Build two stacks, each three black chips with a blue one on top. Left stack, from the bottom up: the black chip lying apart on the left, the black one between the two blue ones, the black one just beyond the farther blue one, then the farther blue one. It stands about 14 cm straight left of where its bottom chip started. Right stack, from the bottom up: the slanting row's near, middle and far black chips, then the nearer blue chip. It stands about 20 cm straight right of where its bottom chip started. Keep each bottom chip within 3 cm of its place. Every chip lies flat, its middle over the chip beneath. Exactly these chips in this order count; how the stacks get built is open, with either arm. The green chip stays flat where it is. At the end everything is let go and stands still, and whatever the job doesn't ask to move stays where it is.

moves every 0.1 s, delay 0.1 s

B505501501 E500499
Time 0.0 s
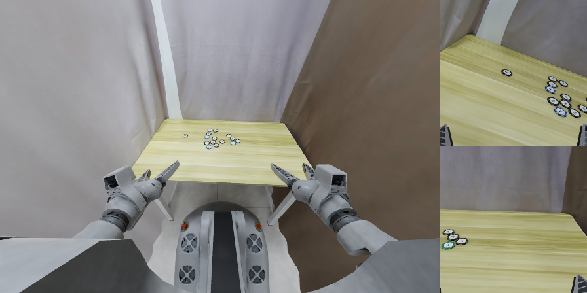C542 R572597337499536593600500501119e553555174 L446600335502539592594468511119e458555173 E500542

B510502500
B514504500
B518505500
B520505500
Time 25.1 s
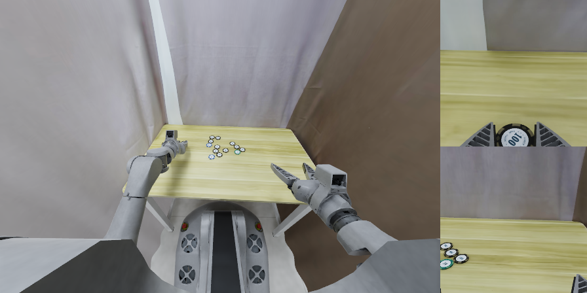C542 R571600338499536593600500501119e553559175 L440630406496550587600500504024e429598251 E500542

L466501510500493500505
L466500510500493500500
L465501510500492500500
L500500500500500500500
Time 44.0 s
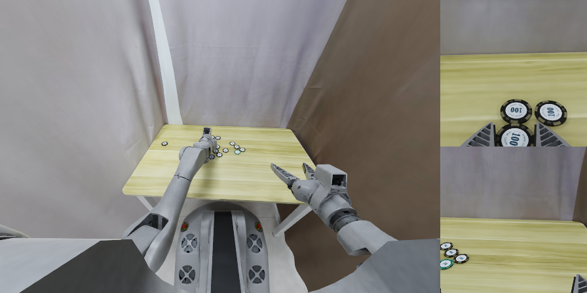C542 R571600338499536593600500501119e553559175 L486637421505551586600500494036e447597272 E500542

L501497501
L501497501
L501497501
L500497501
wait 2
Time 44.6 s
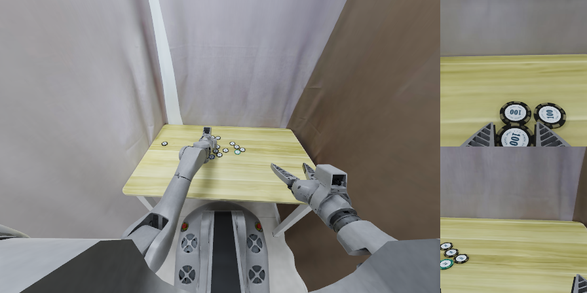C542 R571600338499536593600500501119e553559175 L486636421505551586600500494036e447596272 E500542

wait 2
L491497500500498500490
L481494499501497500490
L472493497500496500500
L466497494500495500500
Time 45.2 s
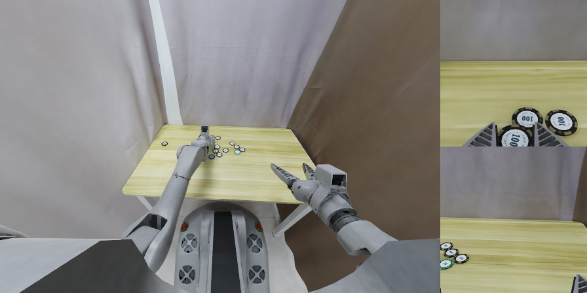C542 R571600338499536593600500501119e553559175 L481633422502550587600500497032e447597271 E500542

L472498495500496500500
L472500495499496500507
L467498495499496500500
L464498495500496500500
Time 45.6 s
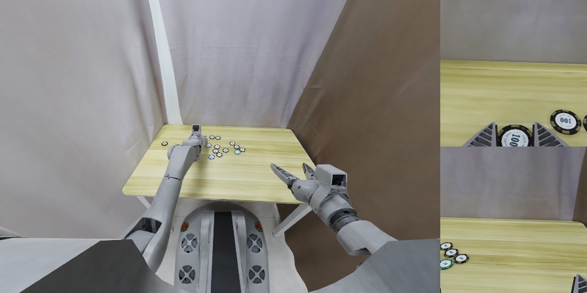C542 R571600338499536593600500501119e553559175 L467631420496550587600499505033e444598268 E500542

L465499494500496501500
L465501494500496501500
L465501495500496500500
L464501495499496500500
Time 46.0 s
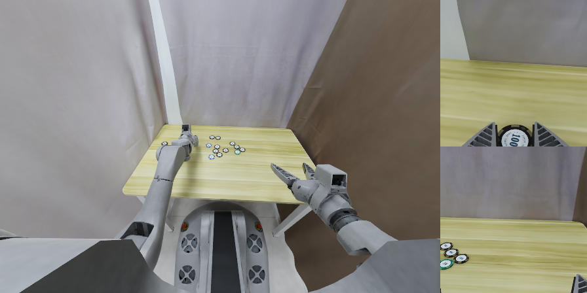C542 R571600338499536593600500501119e553559175 L452630418491549586599499511033e440598265 E500542

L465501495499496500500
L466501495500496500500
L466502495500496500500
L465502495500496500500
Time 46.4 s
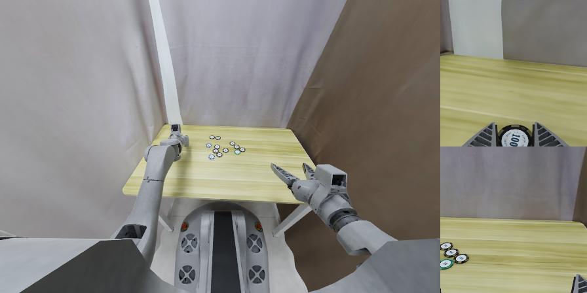C542 R571600338499536593600500501119e553559175 L437630417485550585598499518033e437598263 E500542

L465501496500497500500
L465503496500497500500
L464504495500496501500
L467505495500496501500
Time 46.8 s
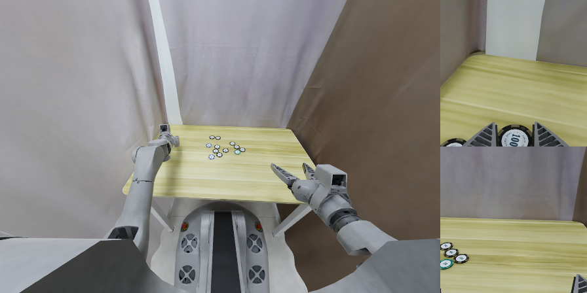C542 R571600338499536593600500501119e553559175 L424630415481550585597499522033e433598261 E500542

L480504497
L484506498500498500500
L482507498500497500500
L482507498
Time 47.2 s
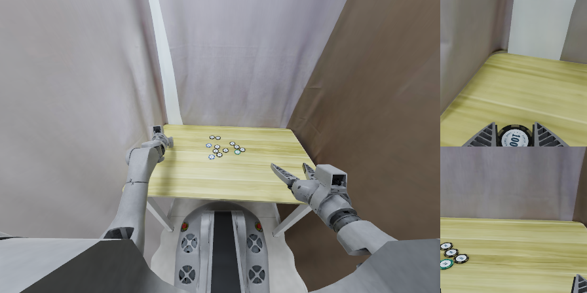C542 R571600338499536593600500501119e553559175 L415631414477550584596499527033e432597260 E500542

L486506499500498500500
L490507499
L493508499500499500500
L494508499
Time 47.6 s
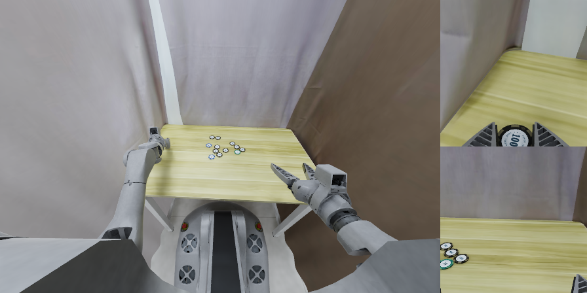C542 R571600338499536593600500501119e553559175 L410634413475550583596499529033e431597259 E500542

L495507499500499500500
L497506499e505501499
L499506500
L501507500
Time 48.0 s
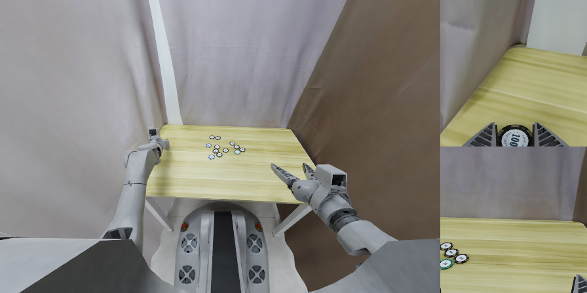C542 R571600338499536593600500501119e553559175 L409636413474550583595499530033e431597259 E500542

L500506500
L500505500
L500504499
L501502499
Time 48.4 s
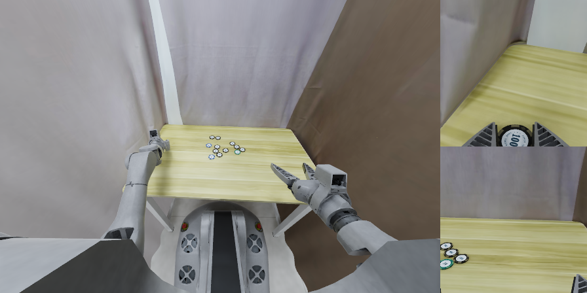C542 R571600338499536593600500501119e553559175 L408637413474550583595499530033e432598259 E500542

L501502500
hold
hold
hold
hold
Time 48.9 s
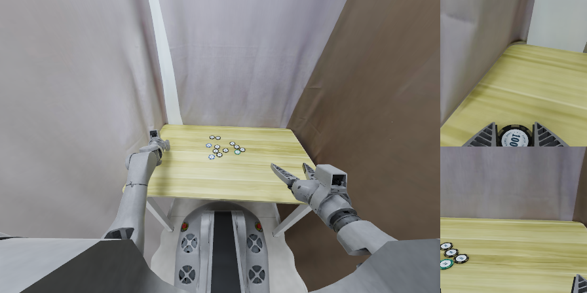C542 R571600338499536593600500501119e553559175 L408637413474550583595499530033e432598259 E500542

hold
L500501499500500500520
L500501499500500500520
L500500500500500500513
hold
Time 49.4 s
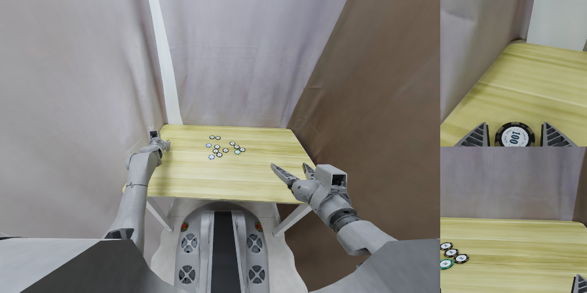C542 R571600338499536593600500501119e553559175 L409638413474550583595499530051e432598259 E500542

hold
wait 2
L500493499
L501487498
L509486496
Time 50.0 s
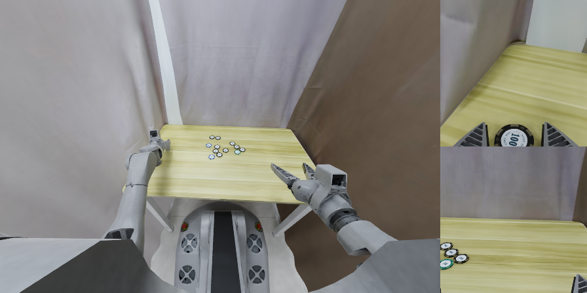C542 R571600338499536593600500501119e553559175 L409636413474549583595499530051e432598259 E500542

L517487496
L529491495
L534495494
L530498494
